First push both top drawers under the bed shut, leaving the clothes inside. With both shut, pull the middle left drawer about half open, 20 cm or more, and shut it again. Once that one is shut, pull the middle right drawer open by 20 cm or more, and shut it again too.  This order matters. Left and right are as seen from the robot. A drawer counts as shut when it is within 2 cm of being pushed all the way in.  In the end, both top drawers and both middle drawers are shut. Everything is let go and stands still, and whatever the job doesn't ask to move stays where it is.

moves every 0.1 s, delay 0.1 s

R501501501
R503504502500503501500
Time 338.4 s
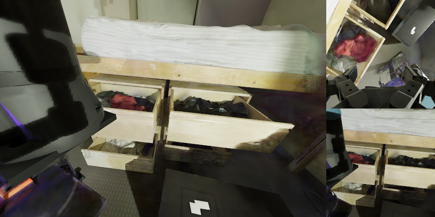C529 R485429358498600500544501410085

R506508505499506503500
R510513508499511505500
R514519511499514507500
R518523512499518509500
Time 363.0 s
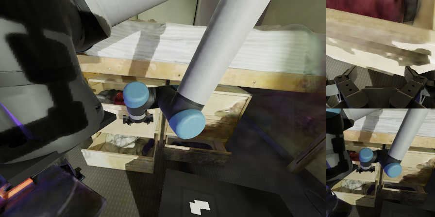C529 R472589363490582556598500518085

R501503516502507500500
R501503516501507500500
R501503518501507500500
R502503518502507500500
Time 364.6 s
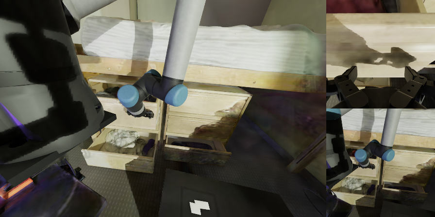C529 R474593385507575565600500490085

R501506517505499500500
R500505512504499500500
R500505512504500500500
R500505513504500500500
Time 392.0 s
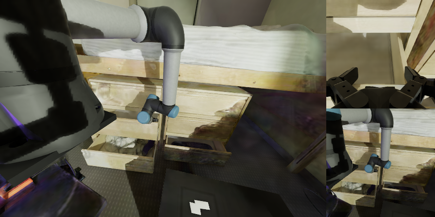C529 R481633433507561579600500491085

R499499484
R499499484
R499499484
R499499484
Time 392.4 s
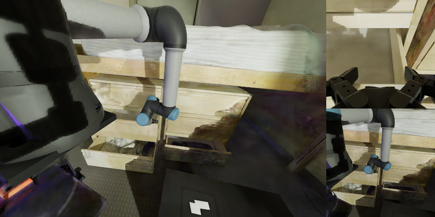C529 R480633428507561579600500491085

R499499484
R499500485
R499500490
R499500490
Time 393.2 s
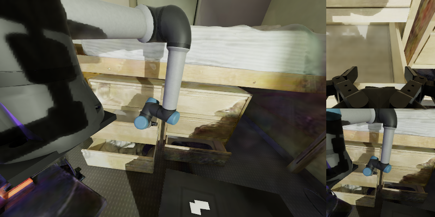C529 R480632420507561579600500491085

R499501489
R499501490
R499502491
R499502492
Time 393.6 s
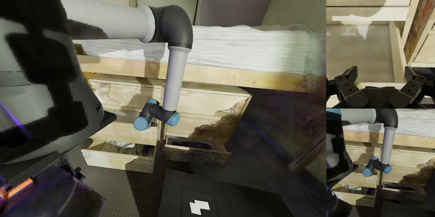C529 R480632418507561579600499491085

R499502491
R499502492
R499502492
R499502493
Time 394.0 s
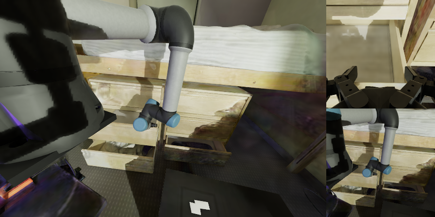C529 R479632416507561579600499491085

R499502493
R499502494
R499502494
R499502494
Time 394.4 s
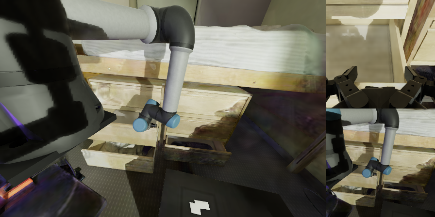C529 R479632415507561579600499491085

R499502493
R499502493
R499502493
R499502494
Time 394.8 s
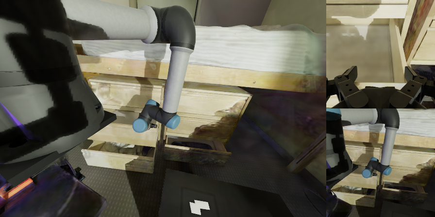C529 R479632414507561579600499491085

R499502494
R499502494
R499502494
R499502494
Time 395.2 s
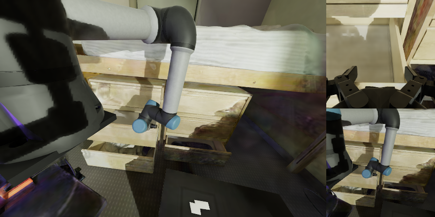C529 R479632413507561579600499491085

R500502495
R500502496
R500502497
R500502497
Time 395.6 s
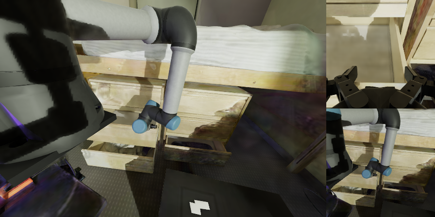C529 R479632412507561579600500491085

R500502497
R500502497
R500502497
R500502497
R500502497
R500501497
R500502497
R500502497
R500501498
R500501498
R500501498
R500498497
R500495497
R500490495
R501487495
R502488491503500500500
R502492489508500499500
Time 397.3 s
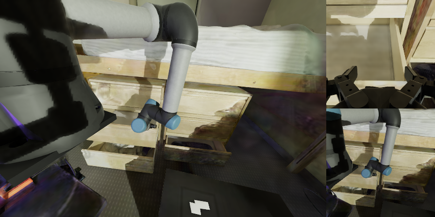C529 R478630410507561579600500491085

R501494486511500499500
R501496490507501499500
R501499489507501500500
R501502488508500499500
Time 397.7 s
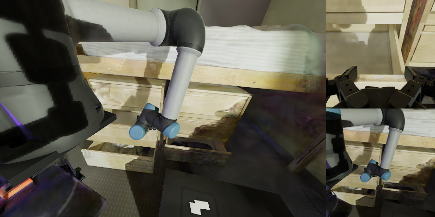C529 R478628406507553585600500491085

R500503484511500499500
R500502489507500499500
R500506492506501500500
R500510495505500500500
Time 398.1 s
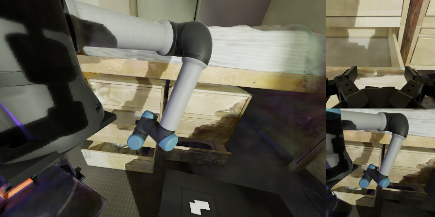C529 R478629402508544590600500491085

R500515494507500500500
R501510496504500500500
R502510498504501500500
R502511500504501500500
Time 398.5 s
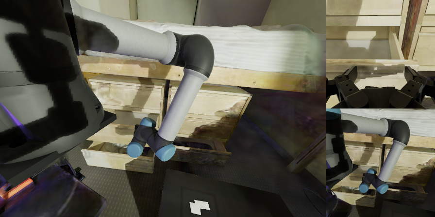C529 R478633400508538592600500492085

R502512501504500499500
R502507503
R503502506
R503500506
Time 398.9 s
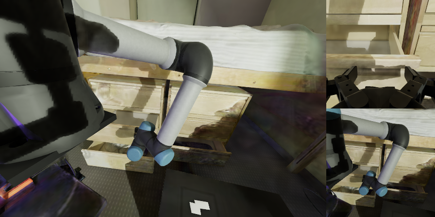C529 R478636400508534594600500492085

R503500507
R504499507
R504499509
R504499510
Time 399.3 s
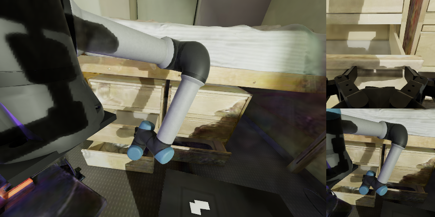C529 R477637402508535593600500492085

R504499511
R505498512
R505497513502501500500
R505497516
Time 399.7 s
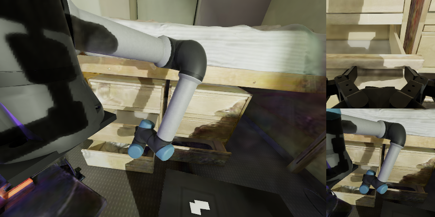C529 R478637404508535593600500492085

R505498517
R505498518502500499500
R506498519
R506497520
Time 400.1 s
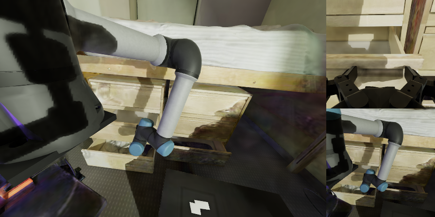C529 R478637409508533594600501491085

R506497521502500499500
R505497521
R505497521
R505497520502500499500
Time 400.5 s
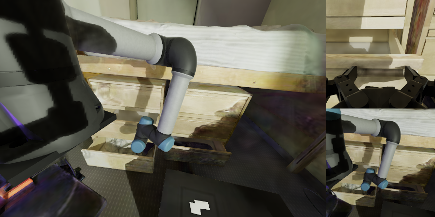C529 R479637415508531595600500491085

R505496518
R505496518503500499500
R505497518
R505497520
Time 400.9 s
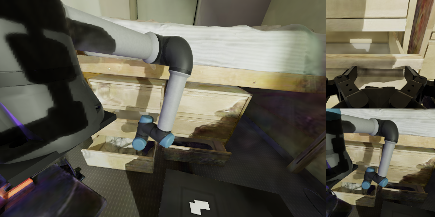C529 R479637421508530595600500492085

R505497520502501500500
R505497521
R505497521503500500500
R504497520
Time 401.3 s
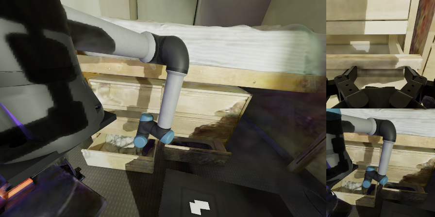C529 R480637427508528596600501491085

R504497517
R504497517502501499500
R504497518
R504497520503500499500
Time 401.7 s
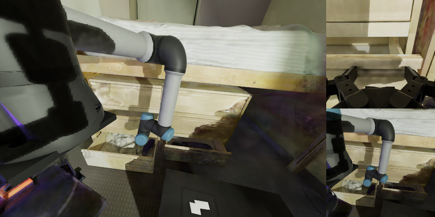C529 R480637432508526596600500491085

R504497520
R504497520
R503497520502500500500
R504497520
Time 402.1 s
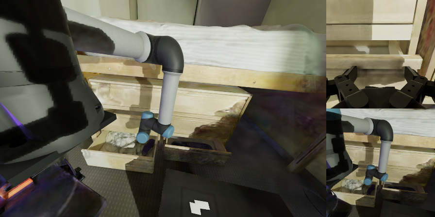C529 R481637438508525597600500491085

R503497518
R503498517502501499500
R503497518
R504497519503500499500
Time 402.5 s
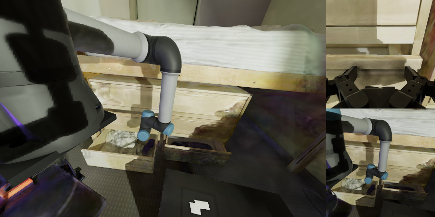C529 R482637444509523597600500491085

R504498519
R504498519
R503498520502501500500
R503498519
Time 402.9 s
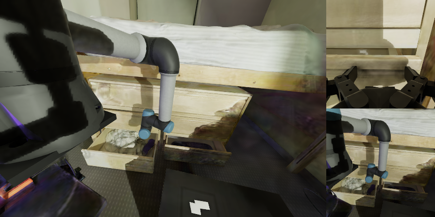C529 R482637450508521597600500492085

R502498517
R502498513501500500500
R502498512
R503498510502500500500
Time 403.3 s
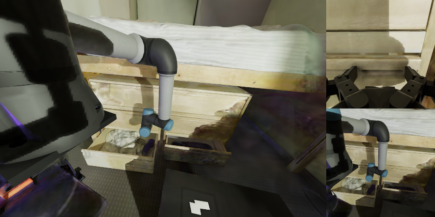C529 R483637455509520598600500491085

R502499510
R502499508
R502499508
R502499506
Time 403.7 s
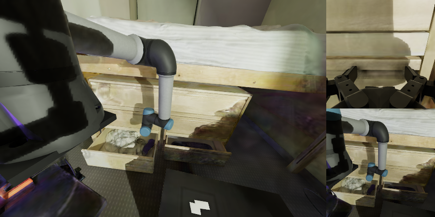C529 R483637457509518598600500491085

R501499505
R501498504
R501498503
R501497497503502499500
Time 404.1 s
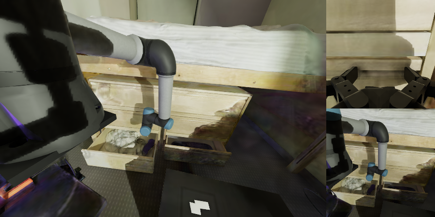C529 R483637458509518598600500491085

R501497493504504499500
R501496490505505499500
R501498492503505500500
R500494491503505500500
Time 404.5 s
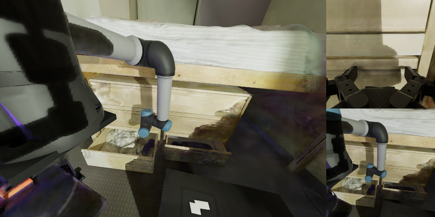C529 R483636456513514598599500487085

R500491490503506500500
R499488488504506499500
R500487489505506499500
R501485490505506499500
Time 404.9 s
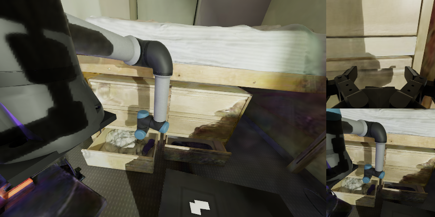C529 R483634452520510597598500480085

R501486491504506499500
R501491496502504499500
R501495500
R502496503
